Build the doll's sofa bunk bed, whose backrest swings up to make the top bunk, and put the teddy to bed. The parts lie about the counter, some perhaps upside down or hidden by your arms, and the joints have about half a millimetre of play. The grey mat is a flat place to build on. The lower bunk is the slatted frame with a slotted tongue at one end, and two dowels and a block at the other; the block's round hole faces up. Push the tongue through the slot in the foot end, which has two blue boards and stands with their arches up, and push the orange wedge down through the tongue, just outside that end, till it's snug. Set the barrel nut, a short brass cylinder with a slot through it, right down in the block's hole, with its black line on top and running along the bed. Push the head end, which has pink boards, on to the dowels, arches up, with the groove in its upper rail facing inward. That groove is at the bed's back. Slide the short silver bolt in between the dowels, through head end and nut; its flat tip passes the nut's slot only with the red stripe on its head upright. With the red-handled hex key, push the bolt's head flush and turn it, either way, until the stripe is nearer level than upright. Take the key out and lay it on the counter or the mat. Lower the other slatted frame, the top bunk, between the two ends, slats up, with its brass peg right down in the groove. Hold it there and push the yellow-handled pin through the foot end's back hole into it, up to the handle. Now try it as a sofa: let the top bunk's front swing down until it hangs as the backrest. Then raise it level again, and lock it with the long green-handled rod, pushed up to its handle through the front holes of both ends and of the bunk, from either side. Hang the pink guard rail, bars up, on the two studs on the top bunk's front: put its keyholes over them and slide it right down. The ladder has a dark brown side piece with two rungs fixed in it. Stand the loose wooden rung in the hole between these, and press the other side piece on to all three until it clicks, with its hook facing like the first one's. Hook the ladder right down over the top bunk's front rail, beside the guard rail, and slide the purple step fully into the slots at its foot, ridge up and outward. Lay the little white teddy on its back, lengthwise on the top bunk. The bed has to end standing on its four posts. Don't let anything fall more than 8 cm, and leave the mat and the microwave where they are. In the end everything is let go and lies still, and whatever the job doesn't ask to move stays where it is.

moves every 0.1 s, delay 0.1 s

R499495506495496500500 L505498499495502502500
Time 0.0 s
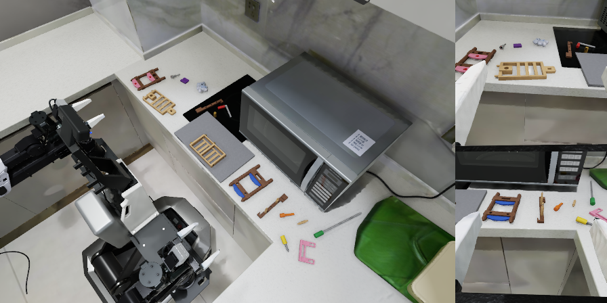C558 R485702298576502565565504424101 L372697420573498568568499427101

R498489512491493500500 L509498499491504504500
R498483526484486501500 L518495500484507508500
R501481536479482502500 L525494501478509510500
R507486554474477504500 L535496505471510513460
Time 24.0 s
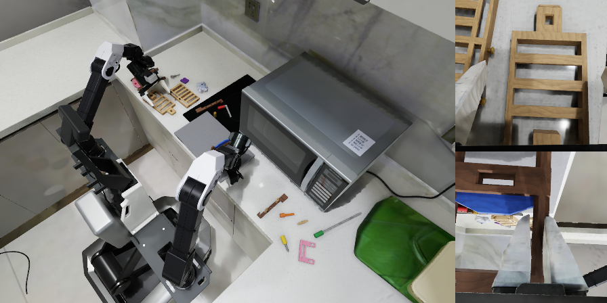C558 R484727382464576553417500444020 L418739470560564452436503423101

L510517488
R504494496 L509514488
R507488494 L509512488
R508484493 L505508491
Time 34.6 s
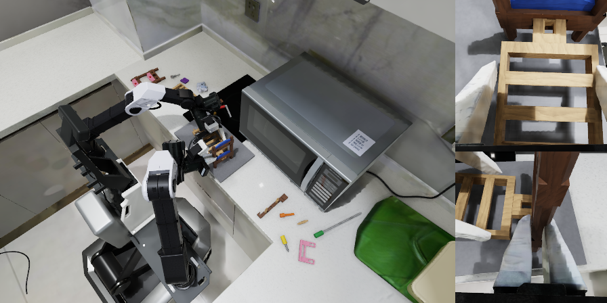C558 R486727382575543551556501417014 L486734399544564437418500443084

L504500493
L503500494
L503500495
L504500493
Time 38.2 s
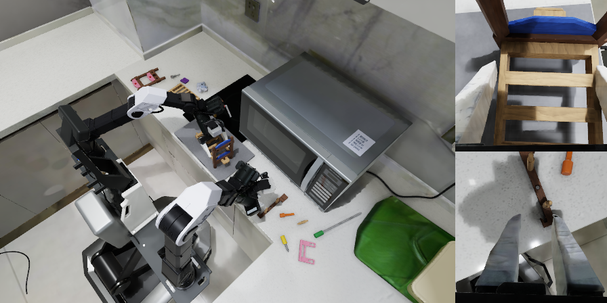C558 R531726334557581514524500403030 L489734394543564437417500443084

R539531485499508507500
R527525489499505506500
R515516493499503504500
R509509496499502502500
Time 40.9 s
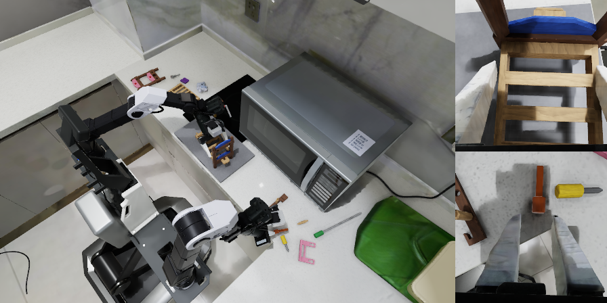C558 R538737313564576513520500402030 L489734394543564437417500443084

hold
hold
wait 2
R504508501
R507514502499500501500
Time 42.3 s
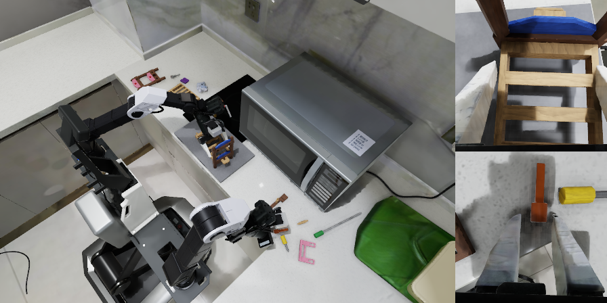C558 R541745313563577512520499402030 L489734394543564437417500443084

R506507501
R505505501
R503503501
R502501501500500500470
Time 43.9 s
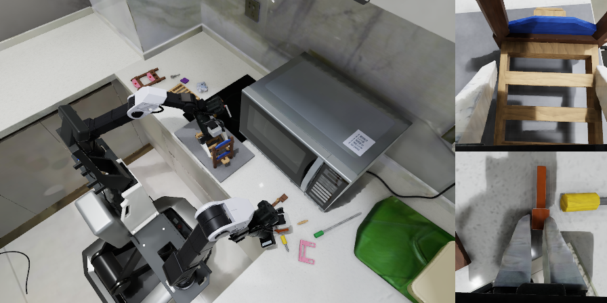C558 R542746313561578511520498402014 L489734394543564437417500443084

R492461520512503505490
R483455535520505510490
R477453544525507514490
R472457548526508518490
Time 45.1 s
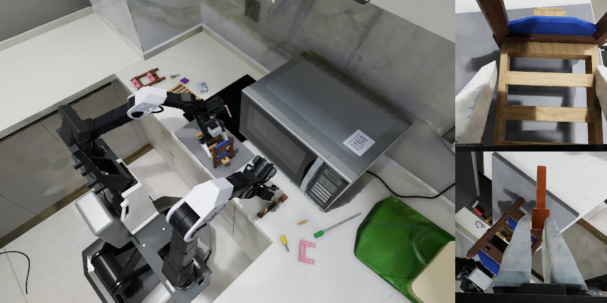C558 R512719359499581559447550431014 L489734394543564437417500443084

R468503545500508535490
R469501542497507533490
R472500538495506531490
R477500531495504525490
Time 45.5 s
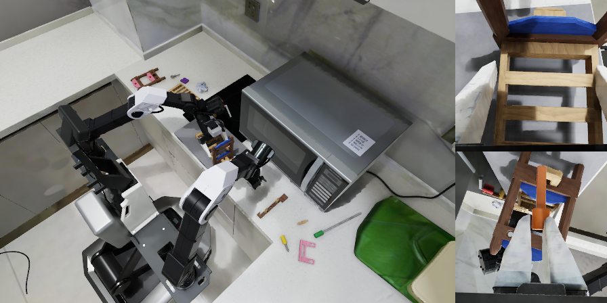C558 R501717375471572563421519441014 L489734394543564437417500443084

R481501524496503519490
R487509515497502511490
R492513508498500505490
R496512503
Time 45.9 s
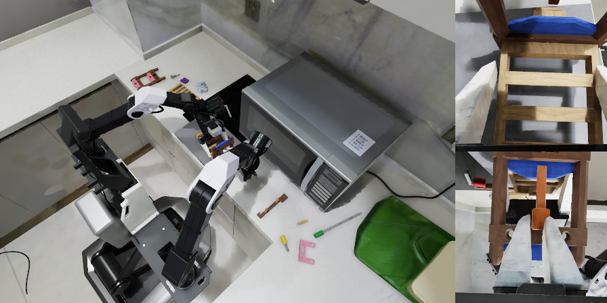C558 R495717384458566562417499445014 L489734394543564437417500443084

R497508501
R497505500
R497503500
R497502499
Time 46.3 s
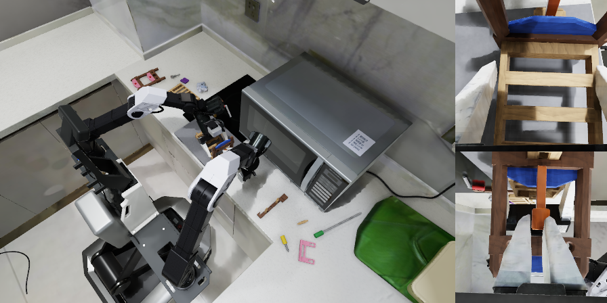C558 R495719385457566562417498445014 L489734394543564437417500443084

R498502499
R498501499
R498501499
hold
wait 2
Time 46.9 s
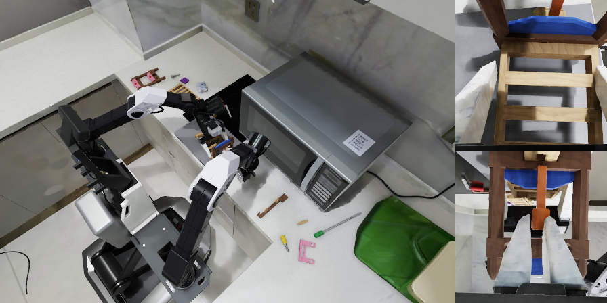C558 R494719385457566561417497445014 L489734394543564437417500443084

hold
R501500499502502500490
R503501498503504501490
R502502498502503501490
R502502500
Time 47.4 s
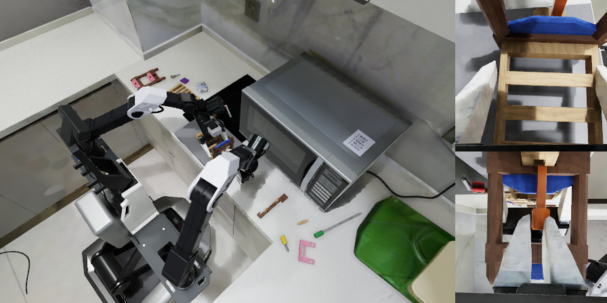C558 R494721384457565563416496446014 L489734394543564437417500443084

R501503501
R500503500
R500503500
R500504500
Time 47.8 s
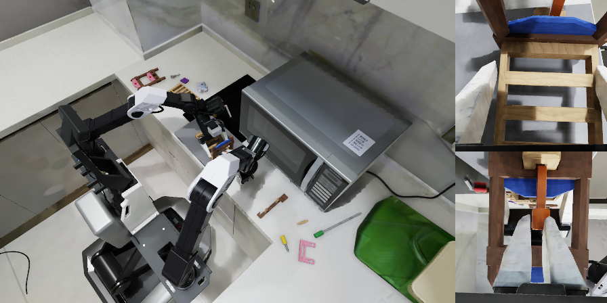C558 R494722385458564564415497447014 L489734394543564437418500443084

R500506500
R500508500
R500507500
R499508500
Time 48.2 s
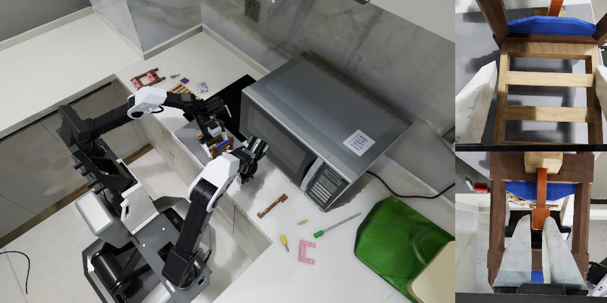C558 R494723385458564565415498447014 L489734394543564437418500443084

R499509500
R499508500
R499509500
R499509501
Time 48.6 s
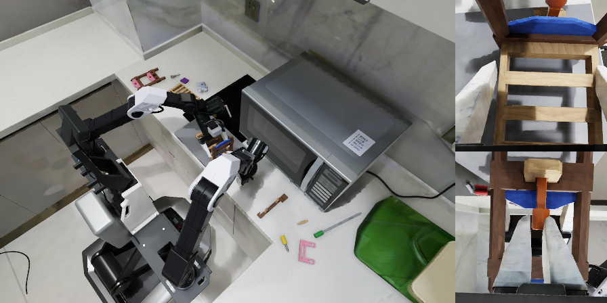C558 R494725385458564565415498447014 L489734394543564437417500443084

R499508500
R499505500
R499503500
R499502500
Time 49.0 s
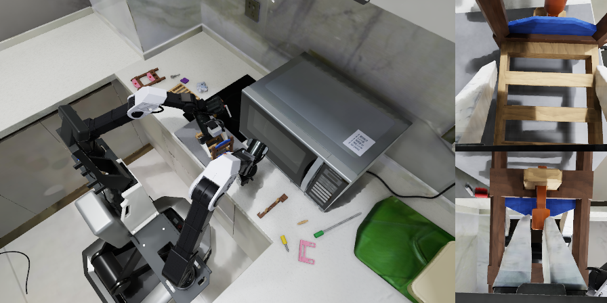C558 R494726385458564565415498448014 L489734394543564437417500443084

R499502500
R499503500
R499502500
R499502500
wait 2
R499503500
R499506500
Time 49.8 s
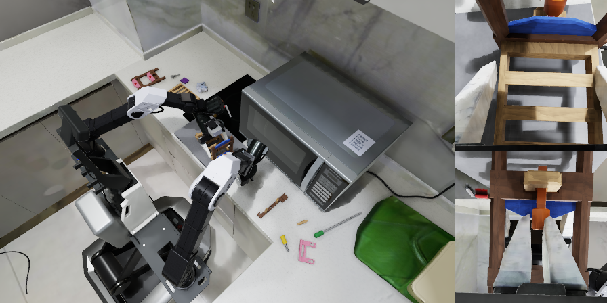C558 R494727385459564565415498448014 L489734394543564437418500443084

R499508500
R500508499
R500509499
R500512499
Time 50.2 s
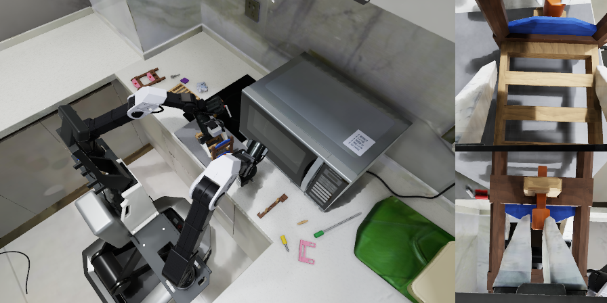C558 R494728385459563565415498448014 L489734394543564437418500443084

R499514499
R499516498
R499515498
R499514498496500500490
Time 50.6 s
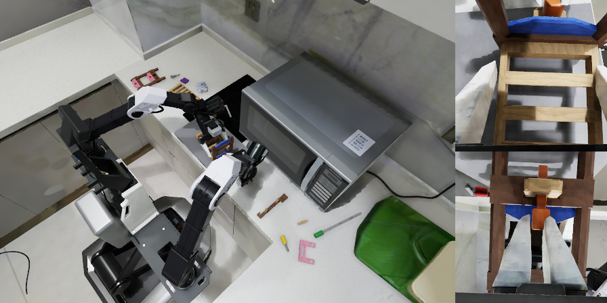C558 R494728385458562567415499447015 L489734394543564437418500443084

R499514498496500500490
R500514499496500500490
R499514499496500500490
R499514498497500500490
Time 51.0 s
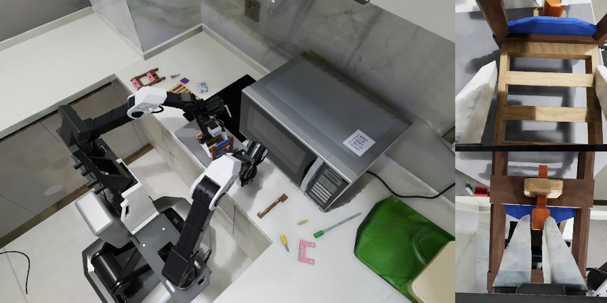C558 R494728385458562567415499447015 L489734394543564437418500443084

R499514498497500500490
R499514498496500500490
R499514498496500500490
R500514498497500499490
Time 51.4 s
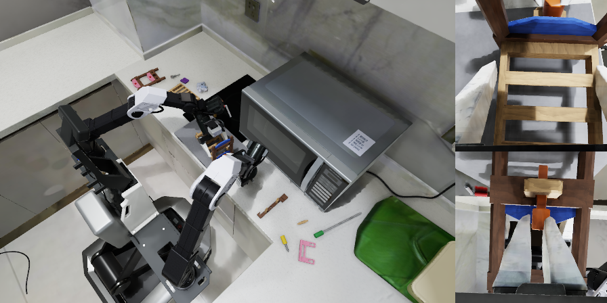C558 R494728385458562567415499447015 L489734394543564437418500443084

R500508499498500500490
R500502500499501500490
R501502500499501500514
R500503500499500500513
R500502500500500500511
R502500500
R503499499
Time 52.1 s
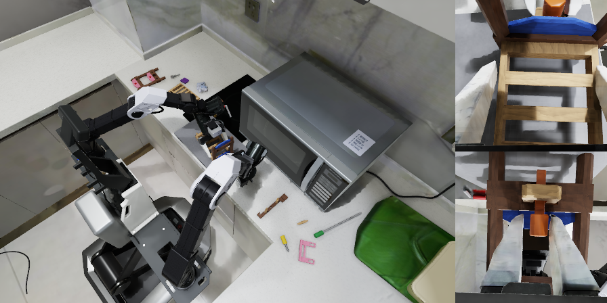C558 R494730385458562566415498447026 L489734394543564437417500444084

R504498500
R503498500
R503498500
R502498500
R504495496
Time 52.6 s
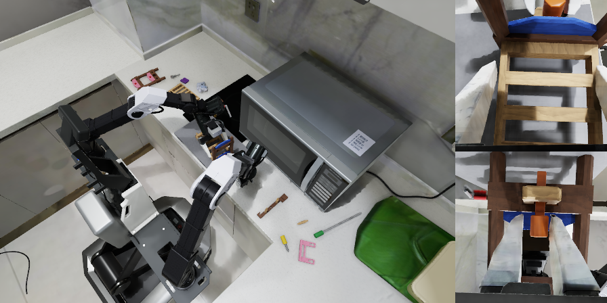C558 R494730385458562566415498447026 L489734394543564437417500444084

R506491493
R509485489 L498499500498496499490
R510480489 L496498499497492497490
R509478491 L492498500496491496490
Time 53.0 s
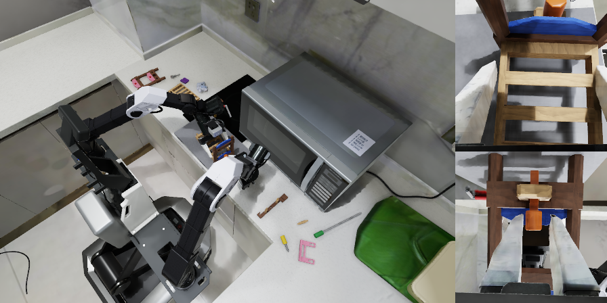C558 R496728381457563565415497447026 L490734394547562437420500440084

R507479493 L491498501495492495490
R504486497 L492501501494495495490
R502492500 L492504501494497495490
R500497501 L493505503493498494490
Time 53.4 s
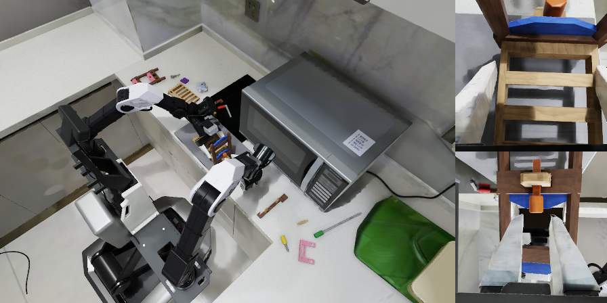C558 R498722379458563566415498448026 L488734394557554438426501433084

R500498500 L493506503493499494490
R500498500 L495504503496500497514
R500498500 L496503502499500500514
L498501500500500500512
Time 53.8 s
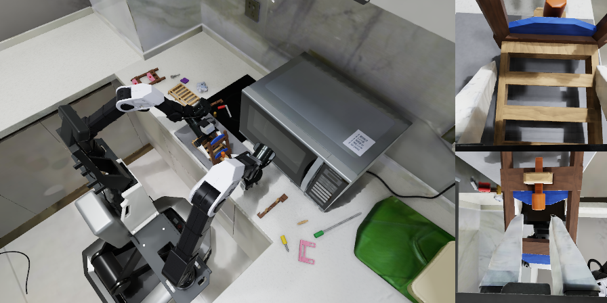C558 R498722379458562566415498448026 L487736394561546435427500432089

hold
L498501500
L497502500
L498502500
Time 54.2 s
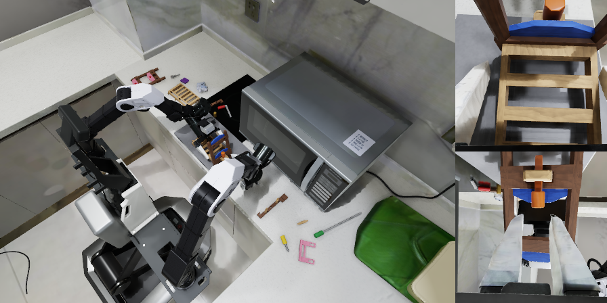C558 R498722379458562566415498448026 L487735394561546435427501432096

L499501500
hold
L496497504
L492493508
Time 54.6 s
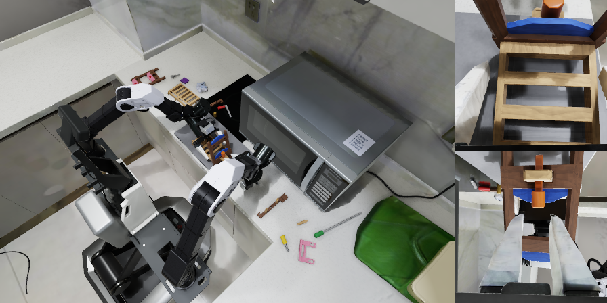C558 R498722379458562566415499448026 L486736394561546435427501432096

L491490510
L492490510
L494491507
L495493506
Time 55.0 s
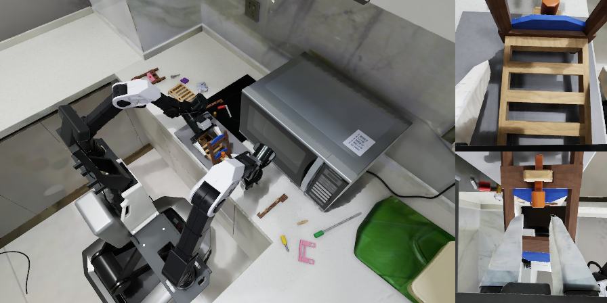C558 R498722379458562566415499447026 L484732398561546435427501432096

L496494504
L496494504
L496494504
L496494504
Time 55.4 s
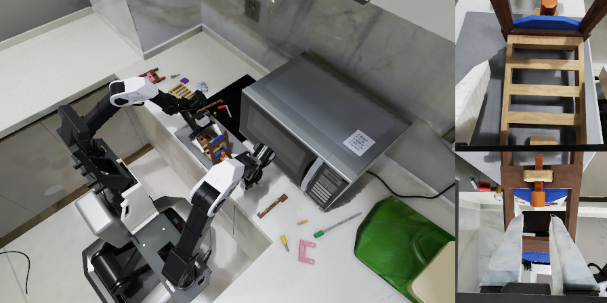C558 R498722379458562566415499447026 L482730399561546436427501432096

L497496503
L499498501
hold
hold
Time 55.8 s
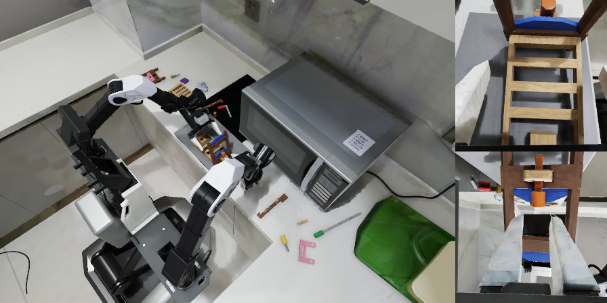C558 R498722379458562566415499447026 L481729400561546436427501432096

hold
L500501510500499500500
L500503520500497500500
L501504536501493500500
L502504546501491499500
L502504558501489499460
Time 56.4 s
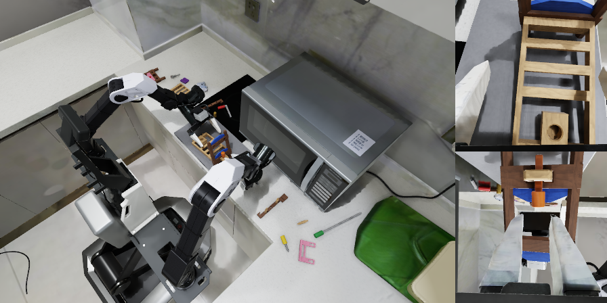C558 R498722379458562566415499447026 L481730409564547439431500428096

L500505566502487500460
L498505570502486501460
L497504570501486500466
L496504563501488500478
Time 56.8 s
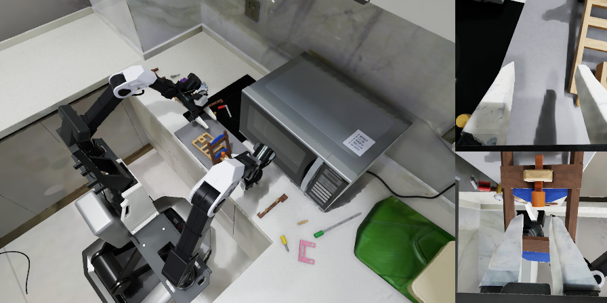C558 R498722379458562566415499447026 L480733432572549450443500418047

L495504556501490500490
L497502540502493500500
L499500529502495499500
L501499517501497499500
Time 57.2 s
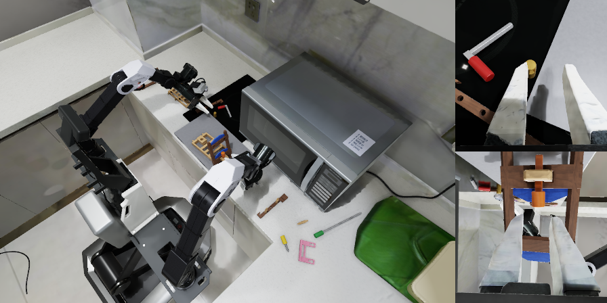C558 R498722379458562566415499447026 L478735451577550460454499411031

L502499510
L502499505
L502498503
L502498503
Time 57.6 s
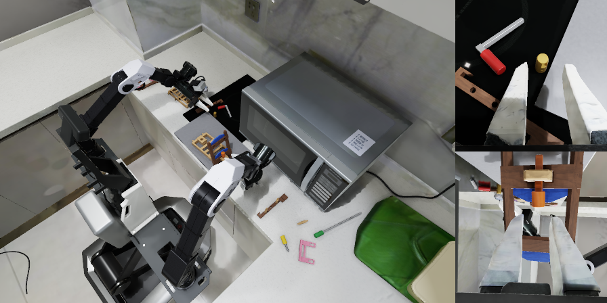C558 R498722379458562566415499447026 L478735453578550461455499411031

L502498502
L502498502
L502499502
hold
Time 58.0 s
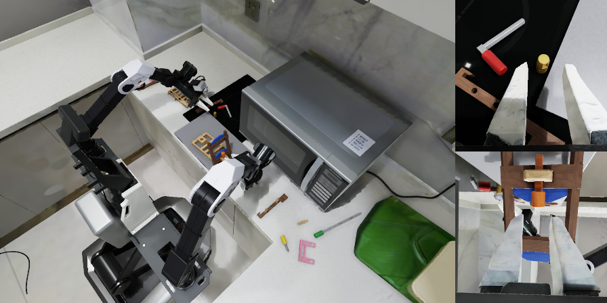C558 R498722379458562566415499447026 L478735453578549461455500411031

hold
hold
hold
L504507498
L508513495500499500500
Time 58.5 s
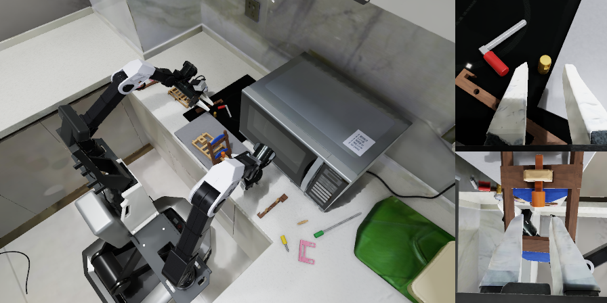C558 R498722379458562566415499447026 L478735454578549461455500411031

L508516494
L507514492
L505514492
L505512494
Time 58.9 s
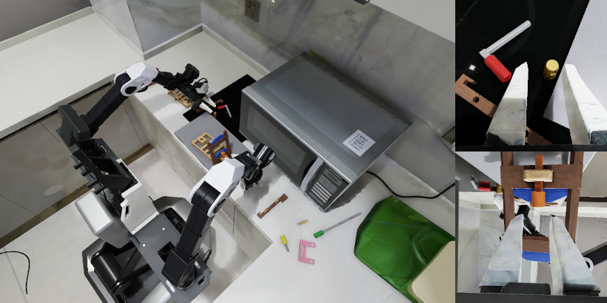C558 R498722379458562566415499447026 L482739453579549463456502410031

L504508495
L504506495
L506504496
L508504495
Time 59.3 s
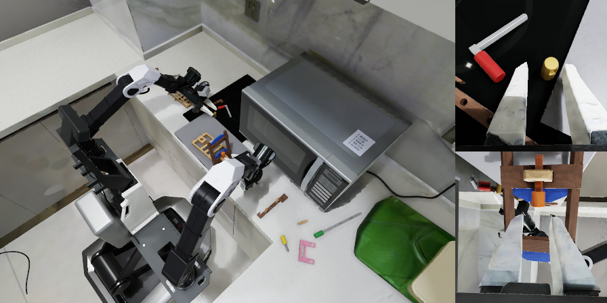C558 R498722379458562566415499447026 L483741452578549462457500410031

L508504495
L505503496
L503501497
L502500498499500501470
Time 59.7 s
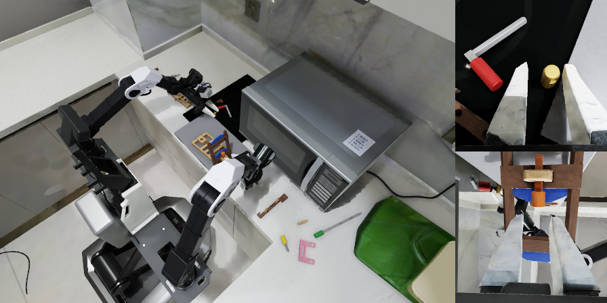C558 R498722379458562566415499447026 L484743451578549462456500410031

L501500498499500501470
L501500498500500500483
L501500498500500500488
L500501498500500501488
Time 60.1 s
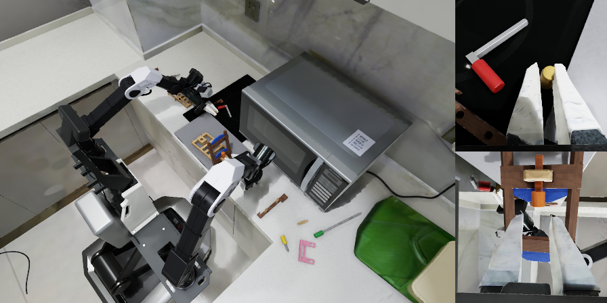C558 R498722379458562566415499447026 L485742451578549462456501410014

L499501499499500501488
hold
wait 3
R494496499502495496500 L499489500501500500490
R488493498503491493500 L499479501
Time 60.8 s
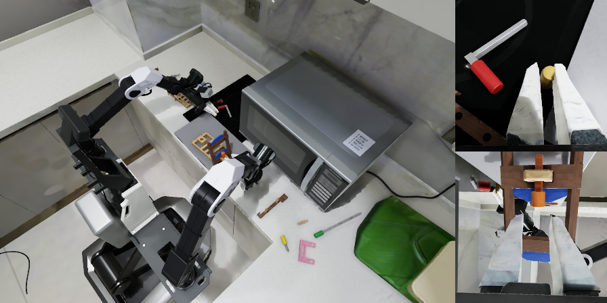C558 R498722379458562566416500446026 L485742451578550462457500410014

R479485498506487488500 L496473495509505495490
R473480498509483484500 L494472489518509491490
R468472499512477481500 L487479482525511489490
R465469500514475479500 L483488475528513489490
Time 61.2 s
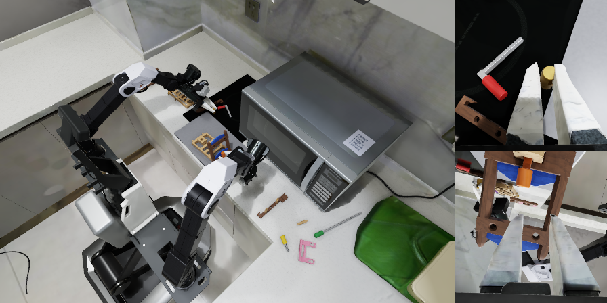C558 R489716378456564562434523429026 L482733448580550465449524417014

R466466506515474478500 L479492472530515489490
R466465509515473478500 L478490472531515489490
R467470514515473479500 L478489472532515488490
R468475517515473480500 L478488472532515488490
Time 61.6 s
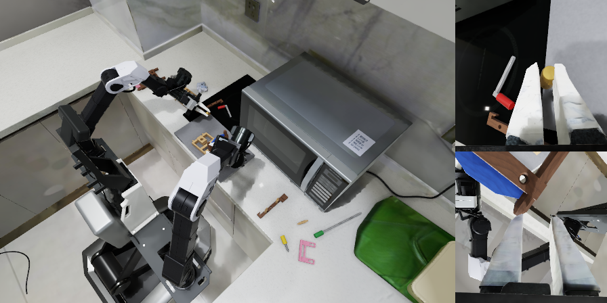C558 R478704381454567559475554419026 L475729439582550471443565450014

R469483522515473480500 L478489471532514489490
R469489526515473480500 L478489472532514489490
R468504532514473481500 L478489471532515489490
R468515536514473482500 L478490472532514489490
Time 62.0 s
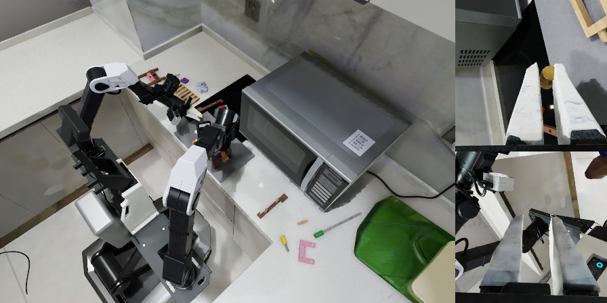C558 R469698388453567557517570431026 L468725430585548476449586492014

R471526536511476484500 L478489472533514489490
R474531534509479486500 L478489471533514489490
R479529527506484489500 L478488471533513490490
R484525521504488492500 L477489471533512490490
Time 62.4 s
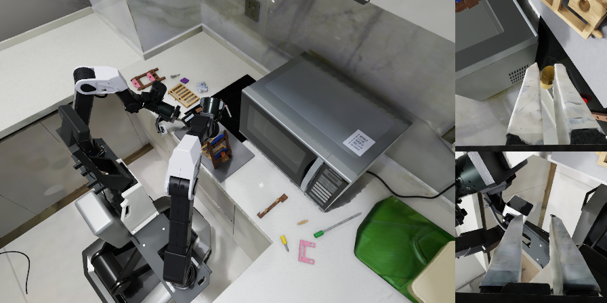C558 R459703401451569554552572455026 L460721421588543481468585542014

R491516511502494496500 L478490473530511491490
R496509505 L480491475527510492490
R498505501 L485493482519507494490
R499503500 L489495487512505496490
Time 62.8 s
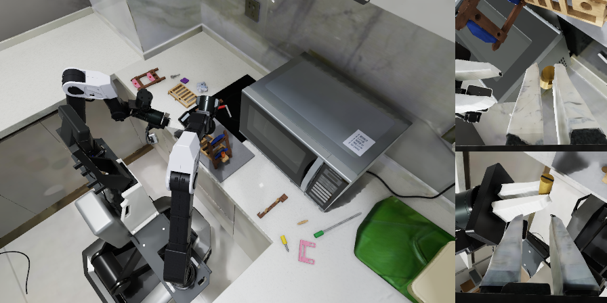C558 R457707405451569552559571462026 L453716412591538485486563576014

R499503500 L493498493507502498490
R498503500 L496499495504501499490
R498503500 L498499497
R499502500 L498499498
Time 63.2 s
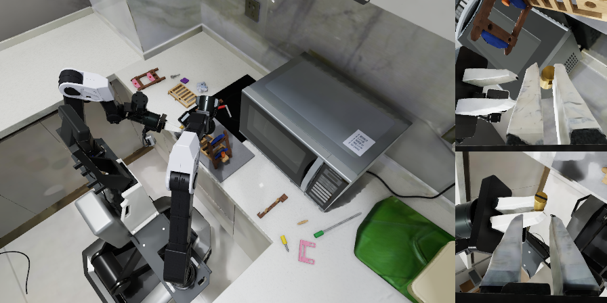C558 R456707405451570552560571462026 L451716409592537486490556582014

hold
hold
hold
hold
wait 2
